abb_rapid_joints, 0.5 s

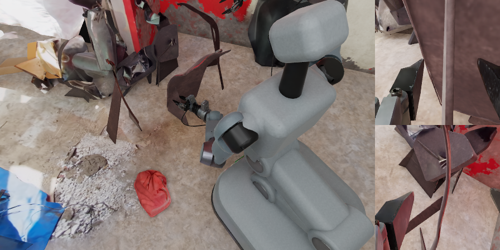R joints -132 -39 80 54 69 8 -53, 711 -336 557, 53 57 -63, 85 -41 34, 70. L joints 49 -90 17 -51 -14 -17 -54, 585 73 162, 95 27 -18, 24 -96 -14, 48. Camera -229 570 1460, 41 -29 -86, -58 -81 0
T_ROB_R: MoveAbsJ [-131.9,-38.6,79.5,54.3,69.5,8.0,-52.9], vmax, fine, tool0;
T_ROB_R: g_MoveTo 70.1;
T_ROB_L: MoveAbsJ [49.4,-90.3,16.7,-51.1,-13.8,-16.9,-54.3], vmax, fine, tool0;
T_ROB_L: g_MoveTo 48.1;

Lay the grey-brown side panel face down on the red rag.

T_ROB_R: g_MoveTo 71.1;
T_ROB_L: MoveAbsJ [47.6,-89.4,19.8,-50.0,-16.4,-17.5,-55.3], vmax, fine, tool0;
T_ROB_L: g_MoveTo 0.0;
